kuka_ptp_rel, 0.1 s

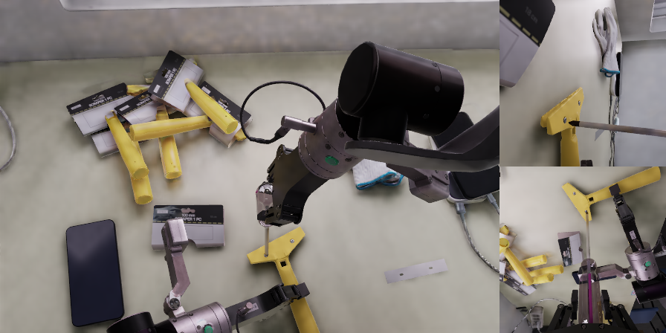R joints 116 36 -112 -111 -92 -55 -23, 335 -9 240, 0 36 -93, -99 12 4, 29. L joints 14 29 35 -110 -100 29 13, 265 -56 32, 33 -86 -39, 14 -36 92, 0. Camera 115 30 837, 41 -3 -91, -7 -100 0

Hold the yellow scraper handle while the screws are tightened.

R: PTP_REL {A1 1.52, A2 -0.58, A3 -2.05, A4 0.00, A5 1.25, A6 1.74, A7 0.12}
R: GRIP(0.0)
L: PTP_REL {A1 0.02, A2 0.10, A3 0.09, A4 0.57, A5 0.40, A6 -0.03, A7 -1.05}
L: GRIP(0.1)
